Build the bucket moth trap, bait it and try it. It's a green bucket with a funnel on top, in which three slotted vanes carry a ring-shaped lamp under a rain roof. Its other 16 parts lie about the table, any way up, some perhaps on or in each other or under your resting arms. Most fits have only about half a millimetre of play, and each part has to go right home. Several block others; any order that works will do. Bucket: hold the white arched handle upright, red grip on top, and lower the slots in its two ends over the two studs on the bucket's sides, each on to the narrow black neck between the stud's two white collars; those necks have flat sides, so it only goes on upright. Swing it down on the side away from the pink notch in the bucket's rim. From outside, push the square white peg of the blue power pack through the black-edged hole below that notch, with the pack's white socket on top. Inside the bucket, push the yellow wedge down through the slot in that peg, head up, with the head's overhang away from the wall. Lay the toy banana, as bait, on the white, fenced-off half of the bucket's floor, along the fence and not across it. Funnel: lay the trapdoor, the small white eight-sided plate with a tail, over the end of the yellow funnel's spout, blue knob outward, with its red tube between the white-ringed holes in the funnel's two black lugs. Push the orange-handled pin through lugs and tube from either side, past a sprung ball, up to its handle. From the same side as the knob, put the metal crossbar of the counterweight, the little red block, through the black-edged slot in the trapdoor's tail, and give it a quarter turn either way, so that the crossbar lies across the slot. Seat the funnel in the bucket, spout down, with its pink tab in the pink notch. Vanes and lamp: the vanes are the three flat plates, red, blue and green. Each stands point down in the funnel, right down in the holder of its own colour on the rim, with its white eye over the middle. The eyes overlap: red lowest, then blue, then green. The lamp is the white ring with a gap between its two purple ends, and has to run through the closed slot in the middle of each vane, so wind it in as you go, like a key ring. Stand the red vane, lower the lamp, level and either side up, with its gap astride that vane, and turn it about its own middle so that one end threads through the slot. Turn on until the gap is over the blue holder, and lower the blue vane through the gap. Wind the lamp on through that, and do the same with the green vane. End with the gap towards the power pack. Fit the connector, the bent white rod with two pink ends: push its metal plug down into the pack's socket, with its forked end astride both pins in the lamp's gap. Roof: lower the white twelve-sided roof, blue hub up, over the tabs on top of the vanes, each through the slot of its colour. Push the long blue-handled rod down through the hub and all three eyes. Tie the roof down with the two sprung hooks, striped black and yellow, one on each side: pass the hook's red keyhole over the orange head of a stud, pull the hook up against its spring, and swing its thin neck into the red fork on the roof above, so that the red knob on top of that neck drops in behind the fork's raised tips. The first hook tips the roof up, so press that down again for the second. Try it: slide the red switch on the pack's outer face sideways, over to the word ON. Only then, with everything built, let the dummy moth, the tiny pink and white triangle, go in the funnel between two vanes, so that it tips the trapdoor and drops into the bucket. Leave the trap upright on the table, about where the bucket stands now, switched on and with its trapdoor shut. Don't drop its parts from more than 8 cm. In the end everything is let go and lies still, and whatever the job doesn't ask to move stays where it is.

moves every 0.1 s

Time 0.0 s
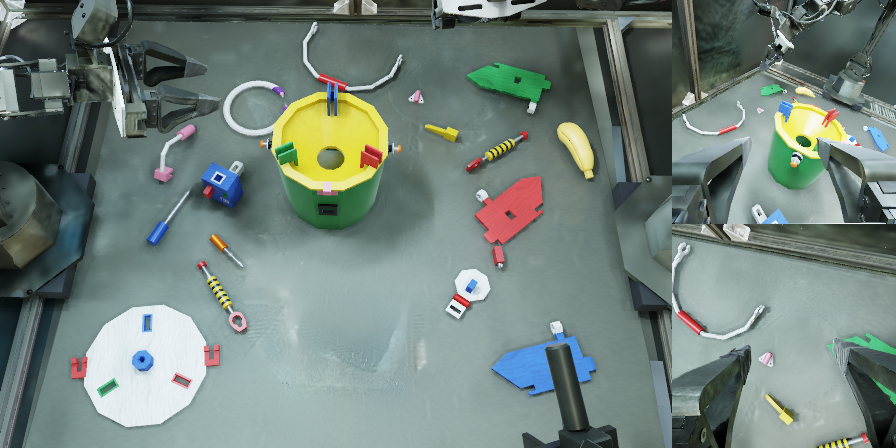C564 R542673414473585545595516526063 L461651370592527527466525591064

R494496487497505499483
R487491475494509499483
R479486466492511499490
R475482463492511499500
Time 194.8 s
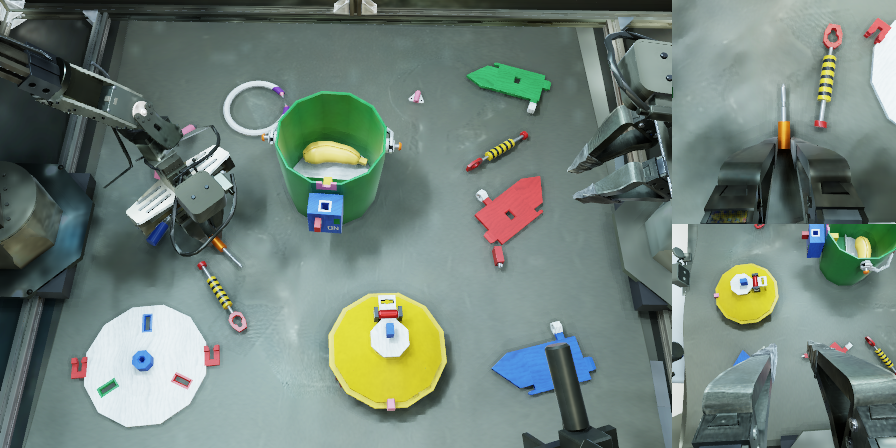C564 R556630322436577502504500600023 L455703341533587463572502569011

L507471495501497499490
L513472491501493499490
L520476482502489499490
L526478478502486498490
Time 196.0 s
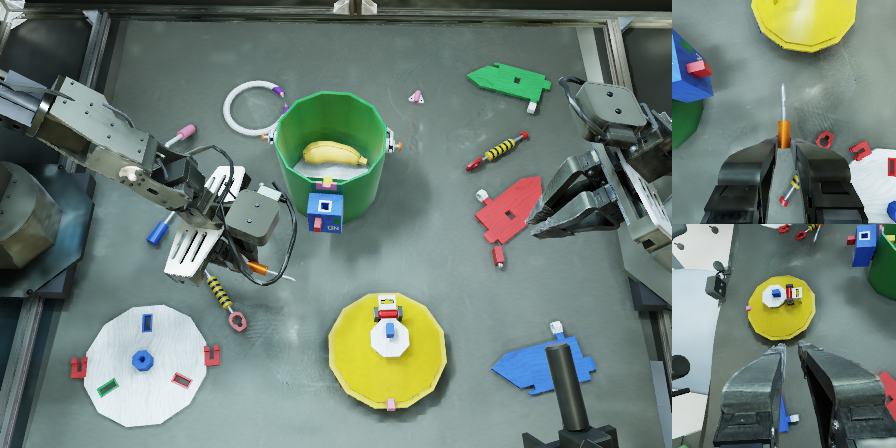C564 R547645316427565479491521597008 L472688324544588482533502594011

R484531494488501508500 L520491487502493497490
R484533493490503507500 L519491486502493497490
R483534493492505507500 L521490485502492497490
R483538492494504507500 L521490484502491498490
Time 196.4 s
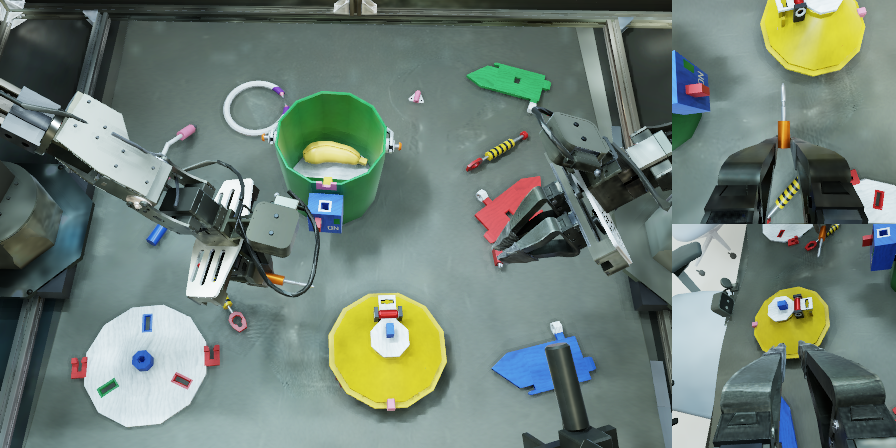C564 R541657314420555475492530595008 L477686319546588489521501598011

R490524493496502504500 L515492489502496498490
R490525494500503503500 L516491488502495498490
R489524493501502504500 L520492486501491498490
R491525495504504502500 L516492486501494498490
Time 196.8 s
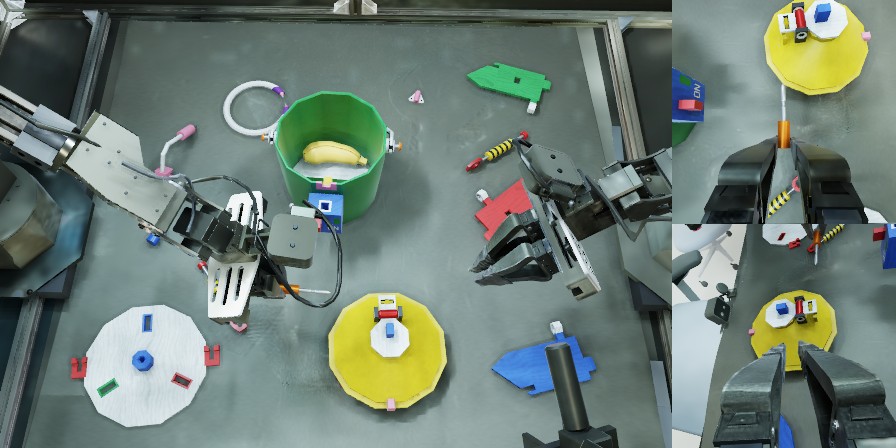C564 R536665312417551476491530595008 L482685315546588495510501599011

R490526494505506502500 L517491485501494497490
R487533496509509502500 L522493485501491497490
R485538496513510502500 L525495483502490498490
R489528498511508501500 L520495486502494498490
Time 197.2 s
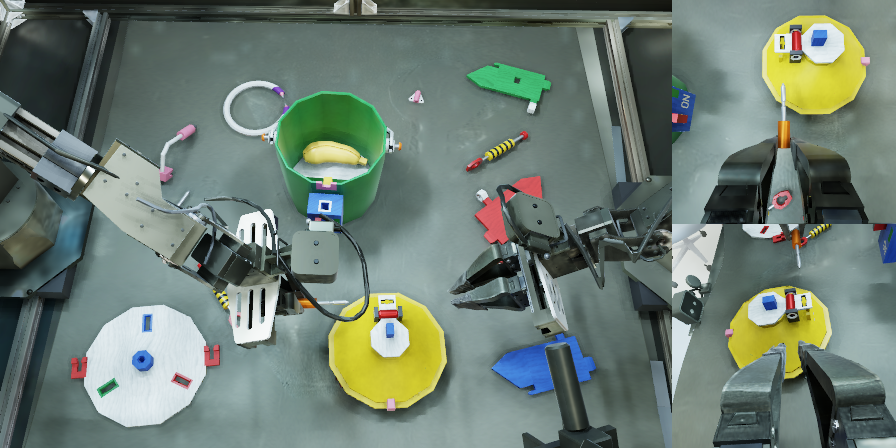C564 R532677309415552489497517599008 L488685310547588501498499600011

R486519499510506503500 L515497491501497498490
R485515499510505503500 L512499495500499497490
R485514497510504503500 L511500497
R489509496507503502500 L509498497500500497490
